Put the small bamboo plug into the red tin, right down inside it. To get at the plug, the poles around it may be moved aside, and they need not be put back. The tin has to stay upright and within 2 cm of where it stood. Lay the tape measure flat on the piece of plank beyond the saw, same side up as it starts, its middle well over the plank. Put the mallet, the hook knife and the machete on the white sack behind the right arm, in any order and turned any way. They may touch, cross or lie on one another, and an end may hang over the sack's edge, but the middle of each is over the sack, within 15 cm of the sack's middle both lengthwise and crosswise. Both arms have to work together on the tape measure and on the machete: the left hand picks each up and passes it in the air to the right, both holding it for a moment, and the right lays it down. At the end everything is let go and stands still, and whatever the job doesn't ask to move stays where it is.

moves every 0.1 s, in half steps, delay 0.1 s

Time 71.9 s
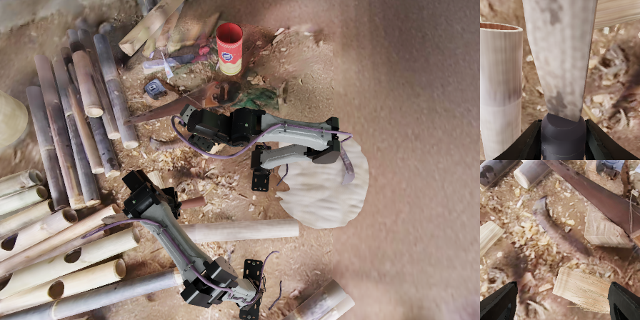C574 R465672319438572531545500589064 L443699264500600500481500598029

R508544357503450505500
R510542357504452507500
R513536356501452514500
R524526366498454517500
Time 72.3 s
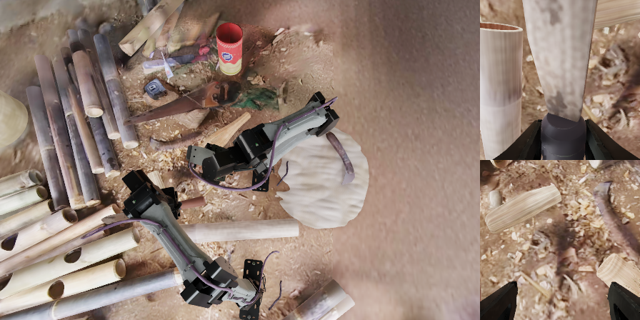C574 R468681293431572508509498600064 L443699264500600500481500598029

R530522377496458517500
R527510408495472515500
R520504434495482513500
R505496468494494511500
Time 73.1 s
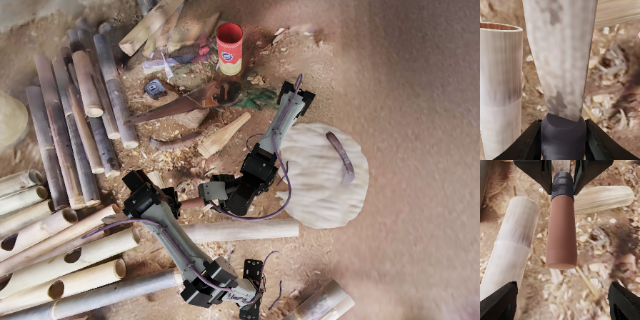C574 R475687270427567486481500598064 L443699264500600500481500598029

R498496500
R498496500
R498496500
R498496500
R498496502
R498496502
R492504500
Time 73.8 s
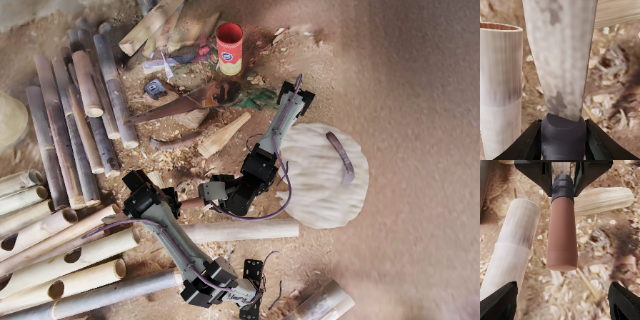C574 R475686270426566486481500598064 L443699264500600500481500598029

R485510497
R465524491
R448534485502500502500
R438544477
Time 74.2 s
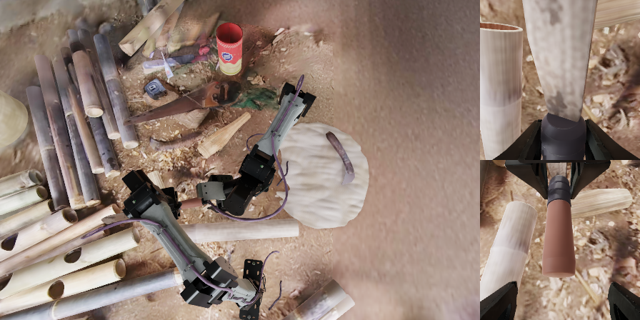C574 R473688270425565487483500598064 L443699264500600500481500598029

R437542467498494502500
R446530467495492505500
R452520468493490506500
R463508471493490506500
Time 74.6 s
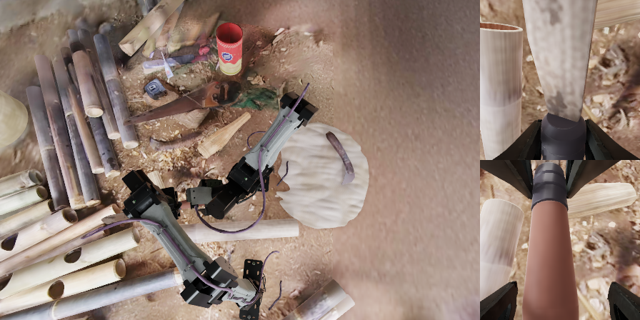C574 R463699269427568493486496599064 L443699264500600500481500598029

R470506476495490505500
R483502479495490503482
R490500484497492503482
R495498489498494500460
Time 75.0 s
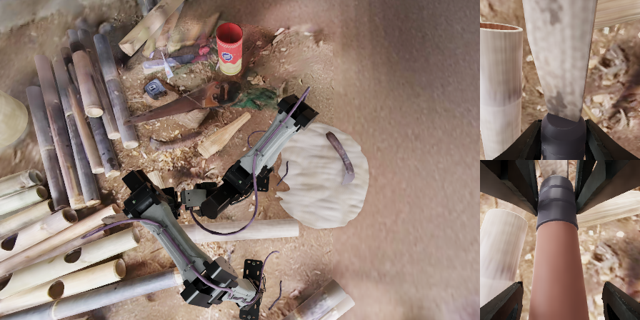C574 R458700267426566490485498599051 L443699264500600500481500598029

R498500490498494500468
R500500492500494500483
R501500494500494500484
R501500494500496500484
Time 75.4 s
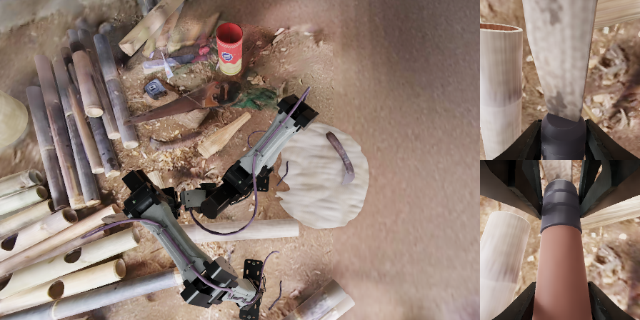C574 R458700267426566489484499599032 L443699264500600500481500598029

R501500494
R501500494
R501500494
R501500494
R501500494
R501500494
R499500494
R499500496
hold
R499500496
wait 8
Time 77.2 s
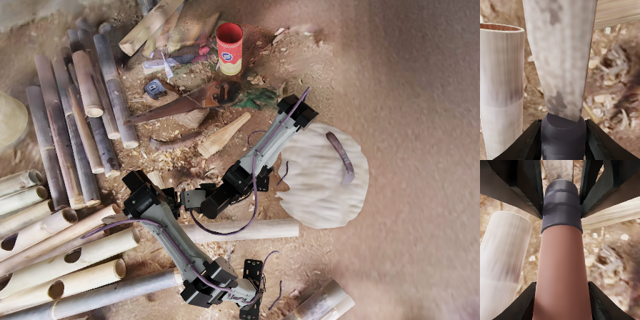C574 R458700266426566488483499599032 L443699263500600500481500598029

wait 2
L500500502500498500516
L500500502500498500516
L500500502500500500514
R496486501495504505490 L502504500
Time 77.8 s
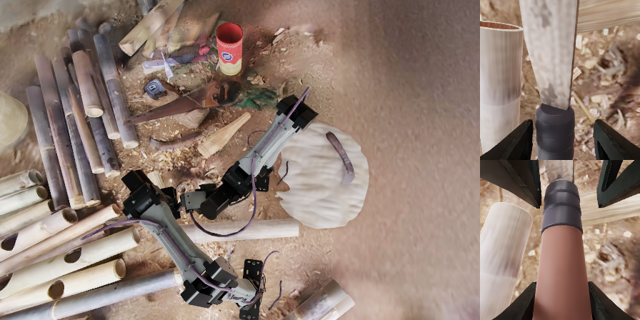C574 R459703266428569488480496598032 L443698264500600501478499598043

R489472498492506510490 L503506495498506498500
R487470499490506510490 L503506495498506498500
R488470501490508510490 L498498492496508501519
R487470499490506510490 L496488491496508501519
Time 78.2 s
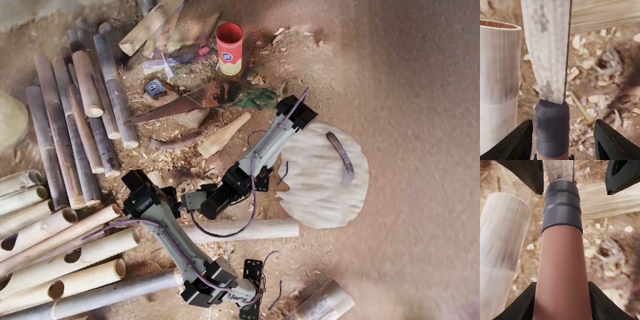C574 R460704266430570488479495598031 L443698264500600501477498597047

R487470499490506510490 L491464479493508508510
R487470499490506510490 L486446464490510510500
R488470501490508510490 L484436428487512515500
R486470501490508512490 L484426397484516520500
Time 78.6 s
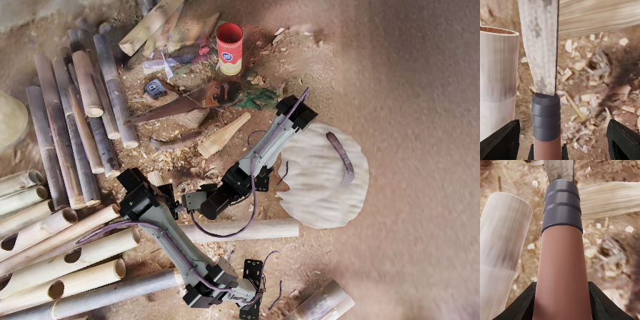C574 R460704266430570488479496598031 L441691265495600504477495597061

R476462520491518514490 L488432353483522524500
R468456540492526518490 L492448326479526525500
R452440580493546526490 L506472312478530519500
R441426615497562531490 L507484318482532518500
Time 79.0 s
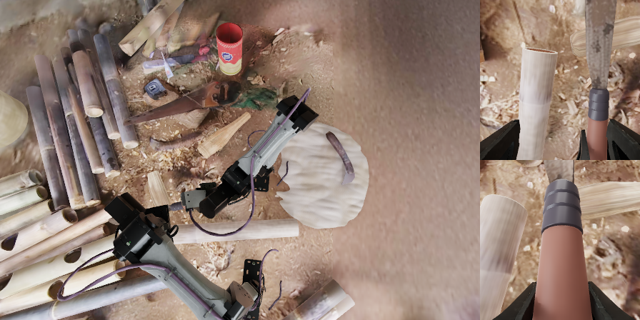C574 R458703269429570491483496598031 L441678244482598503481493598061

R439412653500578537490 L515498325482534512500
R444402674503588540490 L524504329485536507500
R463392684506592544490 L525508351486538503500
R477384685508594547490 L527512371487538499500
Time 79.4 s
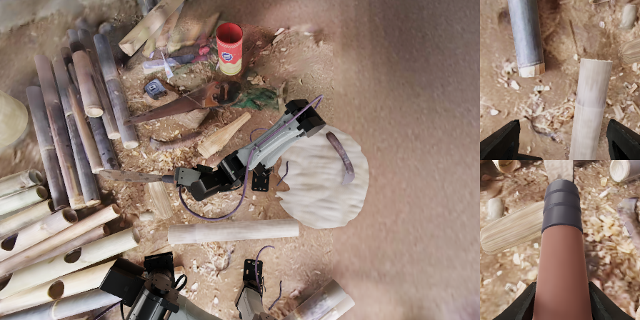C574 R452699287424564513511492599031 L445673218474597502486495599061

R502380686511594549490 L518518416489538494500
R521378688512596546490 L514524444490534492500
R544388683511598543490 L507526474492530490500
R561398677511602539490 L506526490494524491500
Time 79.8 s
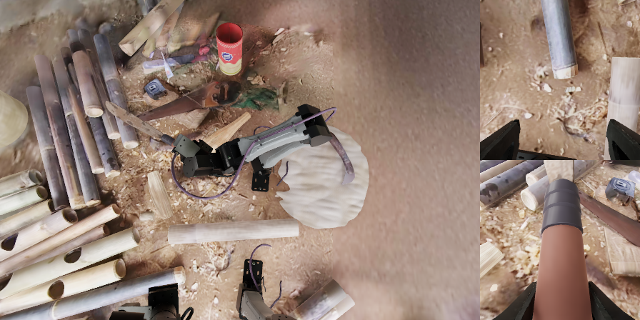C574 R451688318432550553557490582031 L448671199471596500494498600061

R583420664506606529490 L503524495494518491500
R597440655503610522490 L503524495496514491500
R615458641501616514490 L501522496496512491500
R631468629500618510490 L501522494496512491500
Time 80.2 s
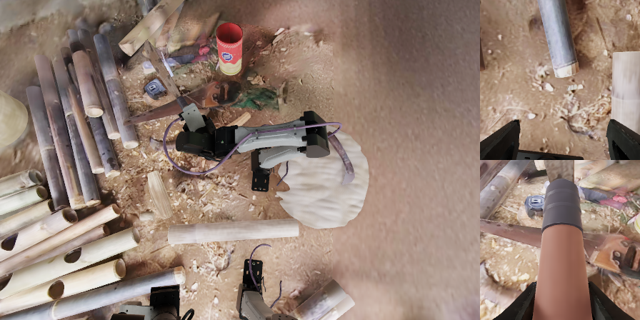C574 R460681342463546580589495544031 L449672199471596501499498600061

R650464615508620508490 L501522494494510493500
R664454603515620505490 L501522494494510493500
R675446589522620499490 L501522494494510493500
R683442577527616494490 L501522494494510493500
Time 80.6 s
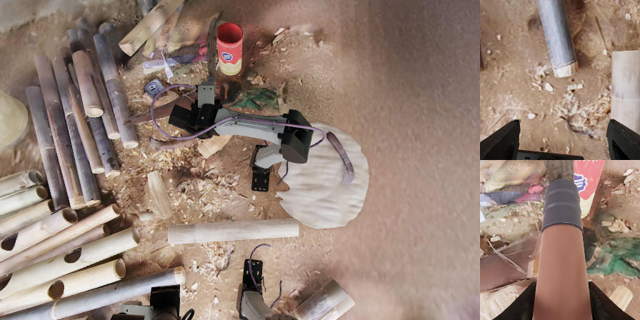C574 R478681361513552584599497487031 L449672199472596502499498600061

R691452560526612490490 L501522494494510493500
R697460547524606487490 L501522494494510493500
R699476528517600484490 L501522494494510493500
R696488514513594485490 L499518494496508493500
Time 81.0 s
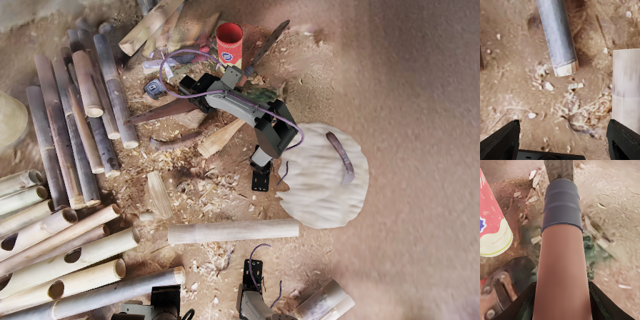C574 R504682373558552563574499432032 L449673199473596502501499600061

R691498493507592486490 L497512497497506497500
R686506478502590489490 L495508497
R678514453496588491490 L496508499
R672516436494586493490 L496506499
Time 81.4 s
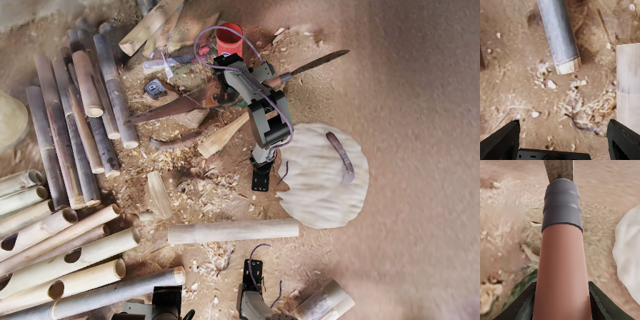C574 R534687374581553525528502404032 L449674199474597501503500600061

R662518415493584495490 L496506499
R654522401491582496490 L496506499
R640528381489578496490 L496506499
R629532369487574499490 L496506499
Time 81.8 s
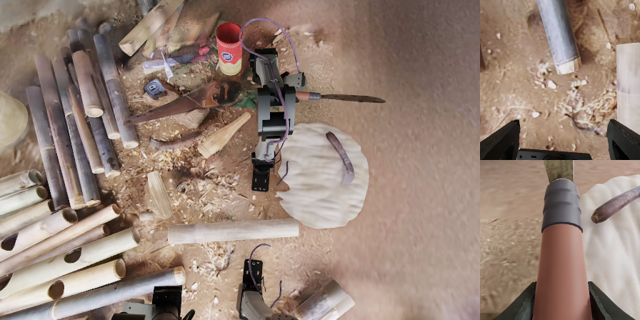C574 R561694364580558485479503402032 L449674199474597501504500600061

R613532354489572498490 L496506499
R602530347490572500490 L496504501
R581530337488572503490 L498504500
R566530332489570505490
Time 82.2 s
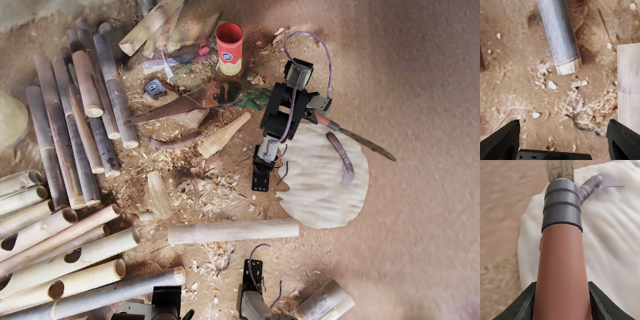C574 R578701346566561457443503418032 L449674199474597501504500600061

R545528341487562505490
R529524352487554507490
R512512389485538505490
R502502416485526505490
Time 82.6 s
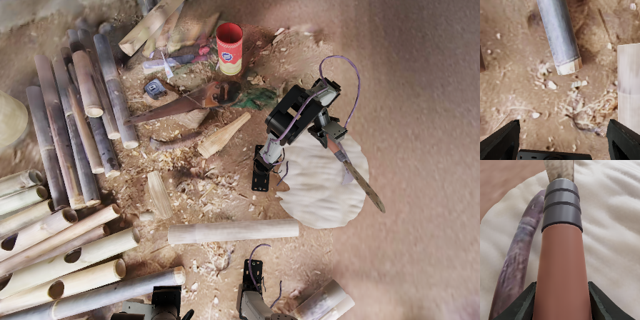C574 R589709320540566437414504449032 L449674199475597501504500600061

R492492444483512506490
R488488462481504506490
R485484469479500507490
R484482467479500507490
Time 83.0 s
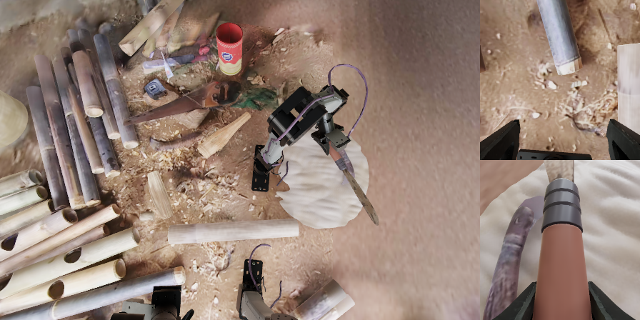C574 R591711316536568435410505456032 L449674199475597501504500600061

R484482467477502507490
R484482465477502507490
R484480465477502507490
R484478465479502505490
